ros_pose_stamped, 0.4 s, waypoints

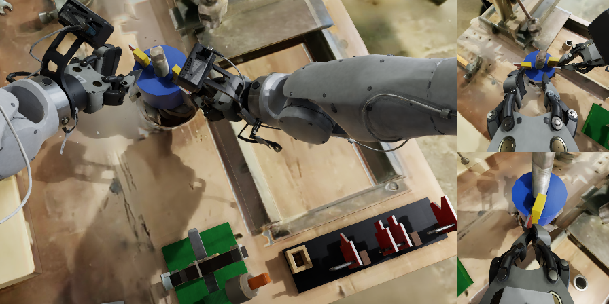R 567 -3 97, 53 62 -57, 76 -65 0, 0. L 603 98 184, 49 -66 -57, -80 -60 0, 30. Camera 223 42 798, 30 -9 -95, -29 -96 0
right_pose: {position: {x: 0.5671, y: -0.0028, z: 0.0968}, orientation: {x: -0.804, y: -0.374, z: -0.421, w: 0.193}}
right_gripper: {position: 0.0000}
left_pose: {position: {x: 0.6035, y: 0.0976, z: 0.1839}, orientation: {x: 0.792, y: -0.396, z: 0.416, w: 0.207}}
left_gripper: {position: 0.0304}

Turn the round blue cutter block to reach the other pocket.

right_pose: {position: {x: 0.5519, y: 0.0149, z: 0.1020}, orientation: {x: -0.803, y: -0.375, z: -0.419, w: 0.197}}
left_pose: {position: {x: 0.5990, y: 0.0928, z: 0.1859}, orientation: {x: 0.805, y: -0.370, z: 0.421, w: 0.192}}
left_gripper: {position: 0.0298}
